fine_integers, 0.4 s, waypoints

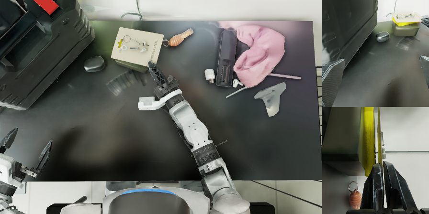R 362 14 66, 84 54 -4, 4 1 100, 1. L 161 290 153, 90 -35 -28, -35 -94 4, 82. Camera 148 -3 881, 12 -1 -99, 0 -100 1
36224,1443,6575,9176,16469,15957,140,16117,28962,15254,23002,-3758,17173,8220

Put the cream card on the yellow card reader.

36123,1498,5701,9225,16543,15889,52,16116,28956,15262,23000,-3763,17174,8220
